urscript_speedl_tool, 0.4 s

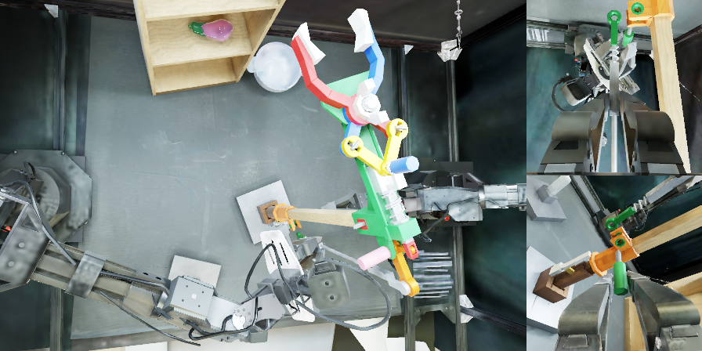R 303 659 -25, -98 14 -14, -20 -86 48, 12. L 248 568 -77, 79 49 37, -38 -8 92, 8. Camera 850, 25 96 7, 97 -26 0

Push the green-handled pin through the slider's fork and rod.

speedl(in_tool([0.000, 0.000, 0.000, 0.00, 0.00, 0.00]), a=5) # right
rq_move(255) # right
speedl(in_tool([0.001, 0.000, -0.002, 0.00, 0.00, 0.00]), a=5) # left
rq_move(255) # left
